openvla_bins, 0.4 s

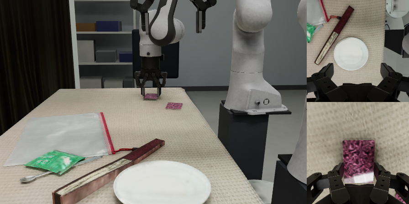R -10 -39 1202, 1 97 26, 98 4 -18, 54. L 35 -128 509, 4 96 26, 100 -4 1, 85. Camera 304, 0 -96 -26

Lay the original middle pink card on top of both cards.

149 128 94 127 131 117 131 128 128 128 128 128 128 255
